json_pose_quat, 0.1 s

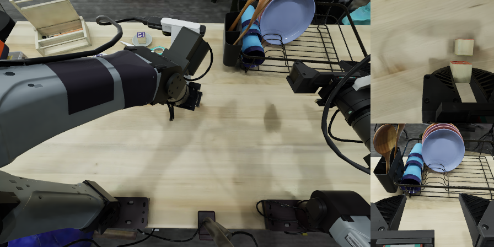R 309 -244 221, 97 1 -25, 1 -100 0, 92. L 309 65 66, 42 -12 -90, -27 -96 0, 28. Camera 20 56 526, 41 1 -91, 2 -100 0
{"right": {"position": [0.309, -0.244, 0.221], "rotation": [0.006, -0.792, -0.004, -0.610], "gripper": 0.092}, "left": {"position": [0.309, 0.065, 0.066], "rotation": [0.031, 0.965, -0.134, 0.222], "gripper": 0.028}}

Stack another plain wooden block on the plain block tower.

{"right": {"rotation": [0.005, -0.792, -0.004, -0.611]}, "left": {"position": [0.314, 0.060, 0.072], "rotation": [0.037, 0.962, -0.136, 0.233], "gripper": 0.022}}
